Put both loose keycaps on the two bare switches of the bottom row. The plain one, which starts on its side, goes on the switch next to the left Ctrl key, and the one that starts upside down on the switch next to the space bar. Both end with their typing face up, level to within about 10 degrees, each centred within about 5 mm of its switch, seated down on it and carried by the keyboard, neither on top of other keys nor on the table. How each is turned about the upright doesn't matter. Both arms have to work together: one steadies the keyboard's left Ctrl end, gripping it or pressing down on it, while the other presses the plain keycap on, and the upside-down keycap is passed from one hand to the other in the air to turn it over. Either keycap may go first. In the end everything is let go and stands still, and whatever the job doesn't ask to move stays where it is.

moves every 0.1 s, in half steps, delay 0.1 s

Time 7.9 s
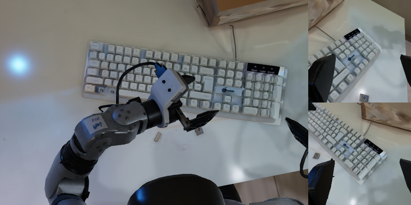C581 R570693279452557566581500559080e584690213 L528707283585541532546469417080e458703243

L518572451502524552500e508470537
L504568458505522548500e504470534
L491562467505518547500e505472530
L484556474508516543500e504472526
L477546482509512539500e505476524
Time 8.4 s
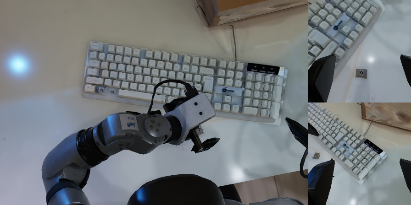C581 R570693279452557566581500559080e584690213 L529723273568570519540486409080e459697251

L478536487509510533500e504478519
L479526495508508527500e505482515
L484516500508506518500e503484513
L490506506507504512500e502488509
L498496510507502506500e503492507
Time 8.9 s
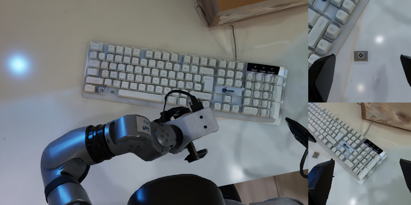C581 R570693279452557566581500559080e584690213 L524731269553583517535497406080e460693254

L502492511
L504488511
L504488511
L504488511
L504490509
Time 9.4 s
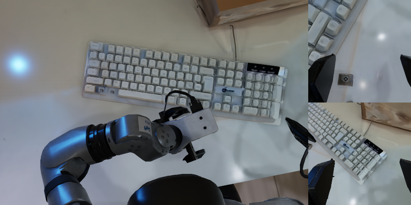C581 R570693279452557566581500559080e584690213 L523732270551584518535499406080e460693254

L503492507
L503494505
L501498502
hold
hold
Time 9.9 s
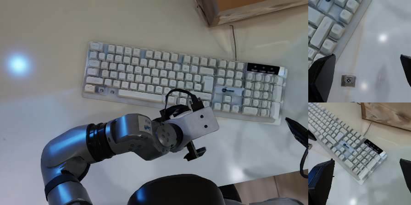C581 R570693279452557566581500559080e584690214 L523731271552583519535500406080e460692254

hold
R493500504503496503500 L489500502498502500489
R488500509507492506500 L476500505498504500489
R488500509507490506500 L476498505500504500493
R486500509505490505500 L478498505502506499468
R483500510507488506500 L476498505500506498469
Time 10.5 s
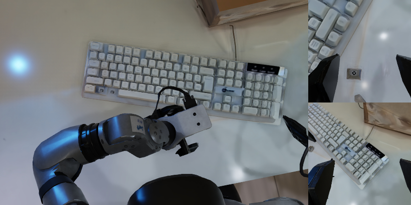C581 R569693281448554566579501562080e583692214 L520731272552584518533500406063e456691254

R481500512509488506500e499502498 L467500509502506500481
R483500510509488506500e499500496 L470500505500508500500
R476498513510484509500 L474506504500508500500
R474496516512482511500 L476514507500508498500
R474498516512482511500 L478516507502506499500
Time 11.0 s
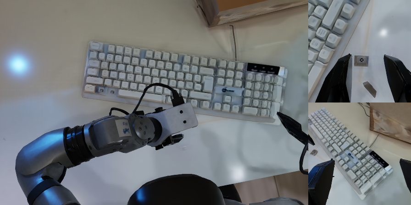C581 R565693283440547564573500568080e583693215 L514731273553584515529499404038e451687252

R472500514512482511500 L486522507
R470500515514482511500 L500528502
R474498512512484509500 L504528501
R473498512512484509500 L501524502
R470498513514482510500 L500520502
